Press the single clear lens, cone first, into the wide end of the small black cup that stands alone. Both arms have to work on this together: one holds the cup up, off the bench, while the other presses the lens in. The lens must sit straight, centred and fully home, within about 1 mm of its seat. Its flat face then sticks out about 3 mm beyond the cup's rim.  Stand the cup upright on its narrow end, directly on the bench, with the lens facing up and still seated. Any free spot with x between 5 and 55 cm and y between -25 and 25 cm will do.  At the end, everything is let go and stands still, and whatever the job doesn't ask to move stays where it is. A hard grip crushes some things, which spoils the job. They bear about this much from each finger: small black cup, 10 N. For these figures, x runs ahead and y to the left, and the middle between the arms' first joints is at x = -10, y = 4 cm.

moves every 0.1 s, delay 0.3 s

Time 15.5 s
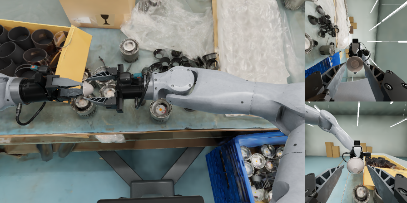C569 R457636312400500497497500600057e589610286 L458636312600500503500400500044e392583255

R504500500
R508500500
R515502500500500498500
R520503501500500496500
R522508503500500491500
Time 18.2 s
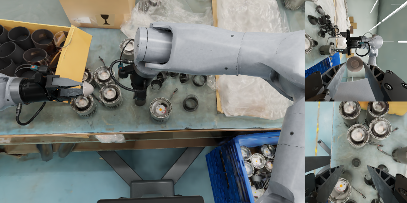C569 R490671326478597499497500600057e570579296 L458636312600500503500400500044e392583255

R502513501500499493500
R502512500500500494500
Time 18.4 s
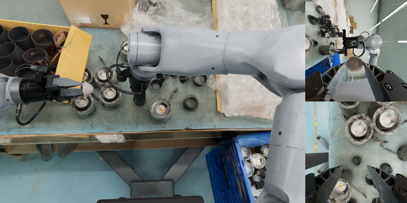C569 R490675325485599499497501600057e564577297 L458636312600500503500400500044e392583255

R501510499500500495500e481494500
R501508499500500497500e482491499
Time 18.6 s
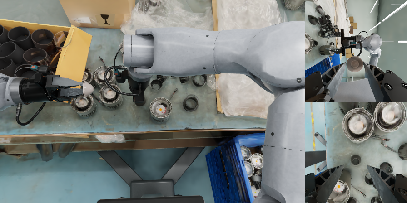C569 R491677326490600500497500600057e560577297 L458636312600500503500400500044e392583255

R502505502501499497500
R501505501500500497500
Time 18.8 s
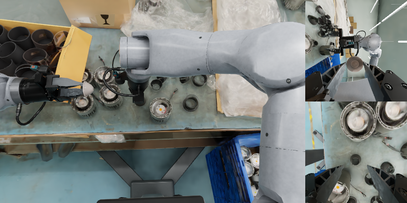C569 R491680325494600499497501600057e556576297 L458636312600500503500400500044e392583255

R501506500500500497500
R501507499500500497500e485495499
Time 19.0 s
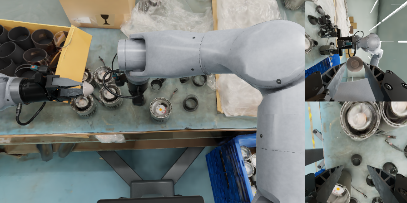C569 R491681326496600500497500600057e554575297 L458636312600500503500400500044e392583255

R501505499e485492498
R501501502
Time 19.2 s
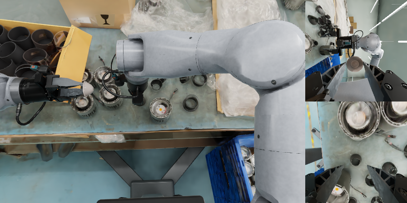C569 R491682326497600500497500600057e552575297 L458636312600500503500400500044e392583255

R501500502
hold
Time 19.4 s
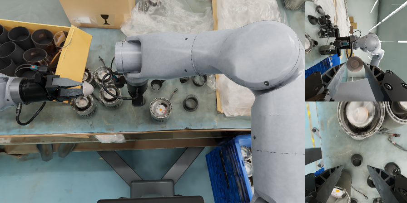C569 R491684325499600499497501600057e549574297 L458636312600500503500400500044e392583255

hold
R501505501
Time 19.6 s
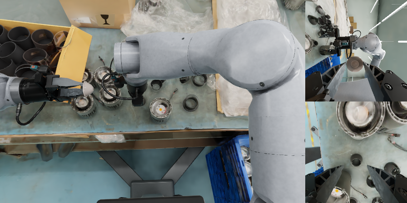C569 R492683326500600500497500600057e548573297 L458636312600500503500400500044e392583255

R501510501
R501515500
R501516499e490505501
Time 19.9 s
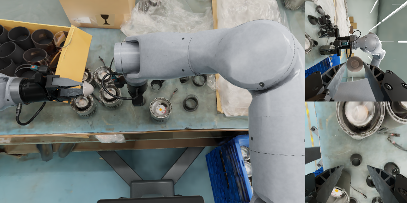C569 R492684326500600500497500600057e548574297 L458636312600500503500400500044e392583255

R501515499e490503500
R502510500
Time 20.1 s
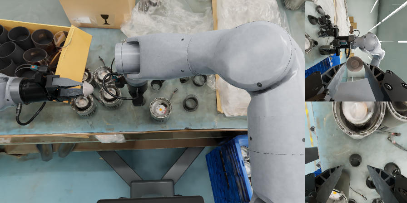C569 R492686326499600500497500600057e548575297 L458636312600500503500400500044e392583255

R500508500
R500508499
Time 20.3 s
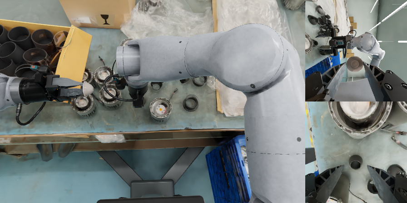C569 R492689326499600500497500600057e546576297 L458636312600500503500400500044e392583255

R500507499
R500506499
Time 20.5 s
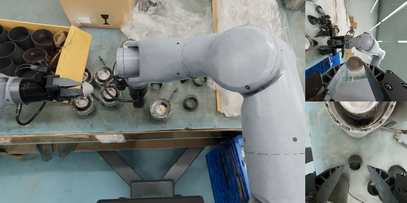C569 R492690326500600500497500600057e545576297 L458636312600500503500400500044e392583255

R500506500e493501499
R500506499e492500499
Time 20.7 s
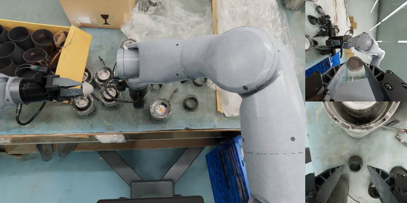C569 R492692326500600500497500600057e545577297 L458636312600500503500400500044e392583255

R501504500
R500502500500500500495
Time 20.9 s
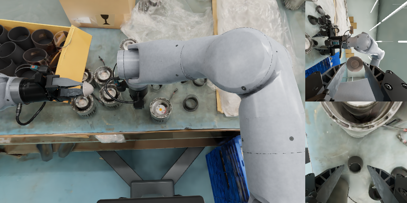C569 R492693326499600500497500600057e544578297 L458636312600500503500400500044e392583255

R500501501500500500495
R500501500500500500495
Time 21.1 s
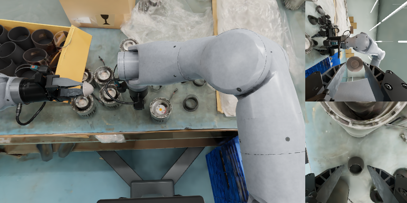C569 R492694326500600500497500600057e543578297 L458636312600500503500400500044e392583255

R500501499500500500495
R500501499500500500495
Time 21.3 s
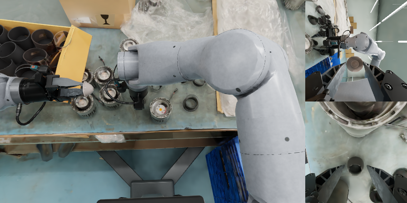C569 R492694326500600500497500600054e543578297 L458636312600500503500400500044e392583255

R500500499499500500495
R501500499499500500495
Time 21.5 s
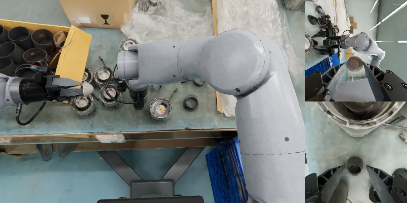C569 R492694327500600500497500600051e543578297 L458636312600500503500400500044e392583255

R500500500500500500495
hold
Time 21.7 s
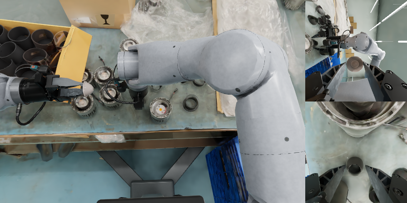C569 R492694326500600500497500600047e543578297 L458636312600500503500400500044e392583255

hold
hold
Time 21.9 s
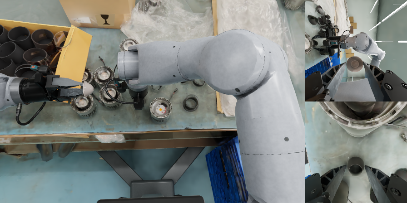C569 R492694326500600500497500600044e543578297 L458636312600500503500400500044e392583255

hold
hold
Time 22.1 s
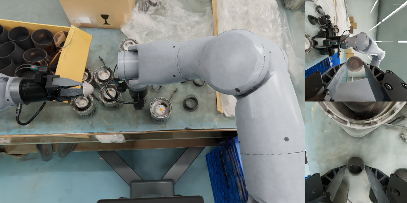C569 R492694326500600500497500600044e543578297 L458636312600500503500400500044e392583255

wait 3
R500494500500500502500
R500488500500500504500
R500472501500500509500
R499460502501500513500
R498453503501501517500
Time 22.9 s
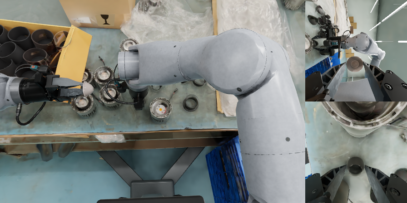C569 R492693326498600499497501600044e544577297 L458636312600500503500400500044e392583255

R497452501500501519500
R494459498500501520500
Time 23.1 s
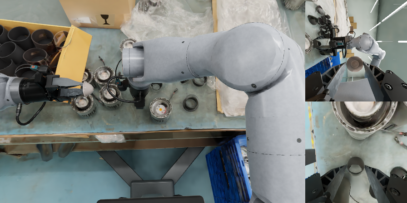C569 R491688325491600499496501600044e549573296 L458636312600500503500400500044e392583255

R491466496501501520500
R489473494500501520500
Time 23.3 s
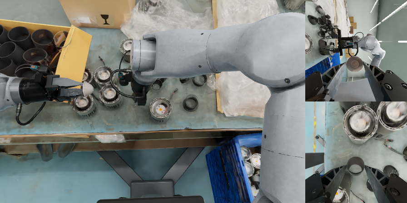C569 R490679325479598499496501600044e557568295 L458636312600500503500400500044e392583255

R488475493500501520500e538509491
R488476493500501520500e536513491
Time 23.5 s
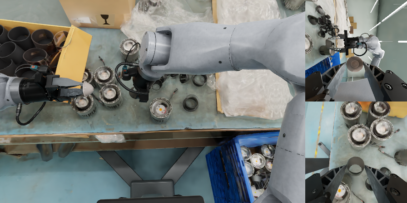C569 R488671324465594498496500600044e565565293 L458636312600500503500400500044e392583255

R488477492499501521500
R488478493499501520500
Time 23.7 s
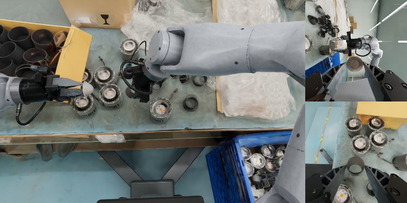C569 R486666323452588498496500600044e573566292 L458636312600500503500400500044e392583255

R489479492499501520500
R488478492500501520500
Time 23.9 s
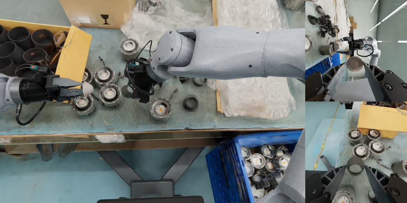C569 R483661321440580498496500600044e579568290 L458636312600500503500400500044e392583255

R489479492500501520500
R488479492499500520500
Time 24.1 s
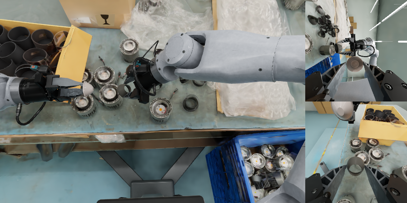C569 R480656320429570497496500600043e584571289 L458636312600500503500400500044e392583255

R488479492499500519500
R488479492499501519500
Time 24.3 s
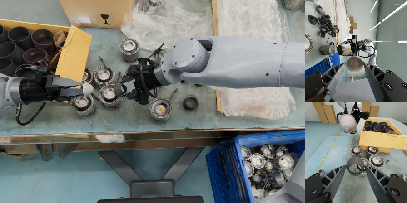C569 R477651318420559497496499600043e588574288 L458636312600500503500400500044e392583255

R487479492500501520500
R487484493499500520500
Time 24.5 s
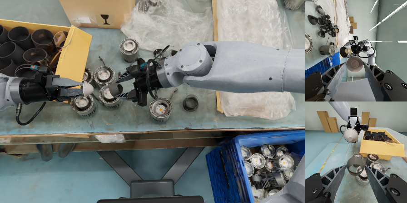C569 R475647316412547497496500600043e591578287 L458636312600500503500400500044e392583255

R486487494499500520500
R490494498499501514500
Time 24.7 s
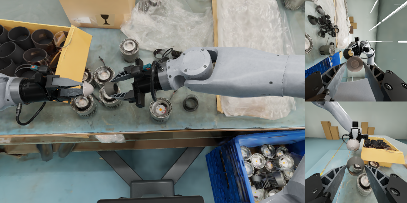C569 R472642315406534497496499600043e592581287 L458636312600500503500400500044e392583255

R492499498499500508500
R494499500500500507500
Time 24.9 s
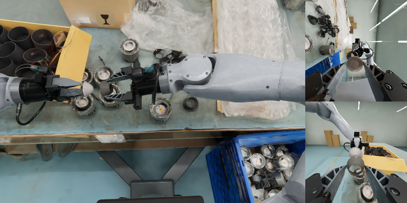C569 R469638313402520496496499600043e593586287 L458636312600500503500400500044e392583255

R494498500500500507500
R496500500500500504500
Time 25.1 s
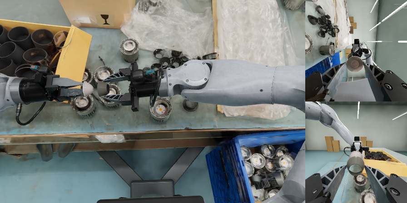C569 R467637312401511497497500600043e592590288 L458636312600500503500400500044e392583255

R496499500500500504500
R495498501500500505500
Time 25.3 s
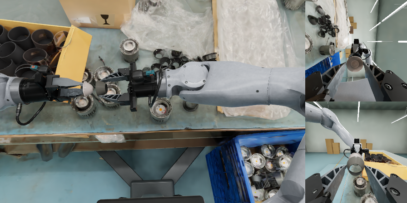C569 R466636312400506497497500600043e591592288 L458636312600500503500400500044e392583255

R496500500
hold
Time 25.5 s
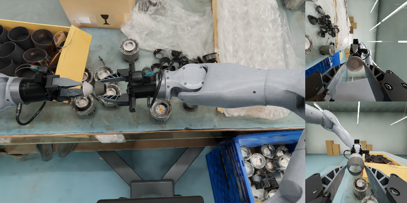C569 R465636312400503497497500600043e590593289 L458636312600500503500400500044e392583255

hold
hold
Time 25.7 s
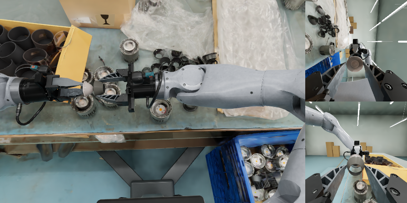C569 R465636312400501497497500600043e590595289 L458636312600500503500400500044e392583255

hold
hold
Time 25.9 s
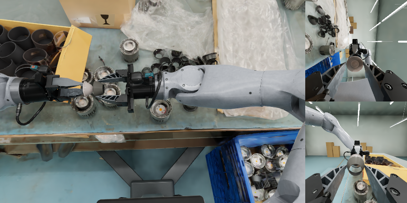C569 R464636312400500496496500600043e589595289 L458636312600500503500400500044e392583255

hold
L503500500
L506500500
L509500499
L509500499
L508499500
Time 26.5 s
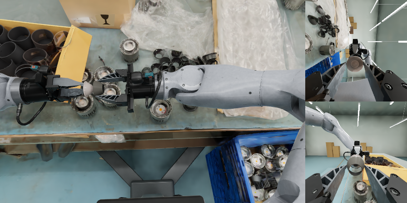C569 R464636312400500496496500600043e589595289 L459636312600500503500400500044e392582255

L507499500
L506499500
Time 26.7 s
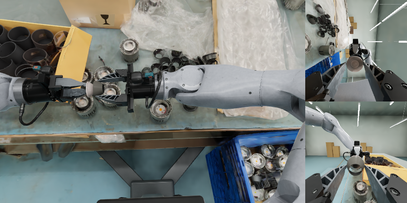C569 R464636312400500496496500600043e589595289 L461636312600500503500400500044e392582256

L506499500
L505500500
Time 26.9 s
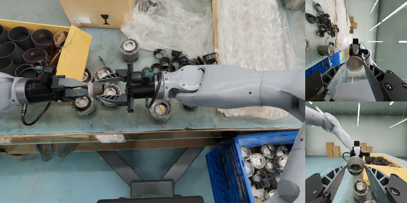C569 R464636312400500496496500600043e589595289 L462636312600500503500400500044e392582256

L505500499
L504500499
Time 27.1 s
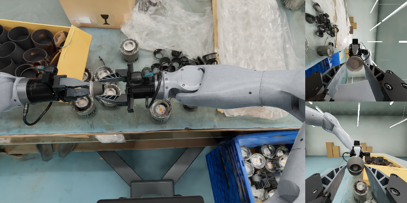C569 R464636312400500496496500600043e589595289 L463636312600500504500400500044e392582256

L503501499
L502500499
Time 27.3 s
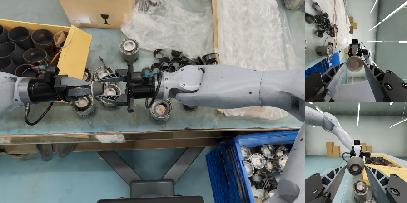C569 R464636312400500496496500600043e589595289 L464636312600500503500400500044e393582256

L502500499
L502500499
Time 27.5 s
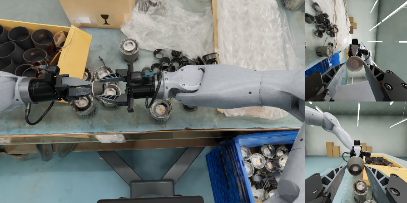C569 R464636312400500497497500600043e589595289 L464636313600500504500400500044e393582256

L502501498
L502500498
L502500499
L501500499
hold
L501500499
L501500499
L501500499
L501500499
L501500499
R500500500500500500517 L501500499
R500500500500500500517 L501500499
R500500499500500500510
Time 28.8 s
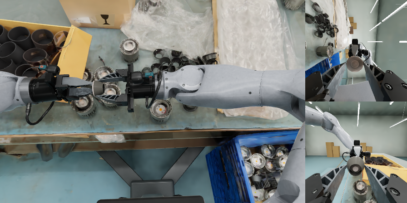C569 R464636313400500497497500600043e589595289 L464636313600500504500400500044e393582256

hold
hold
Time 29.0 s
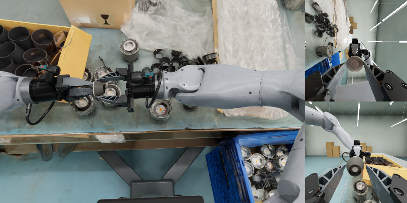C569 R464636313400500497497500600054e589595289 L465636312600500503500400500044e393582256

hold
R504500500
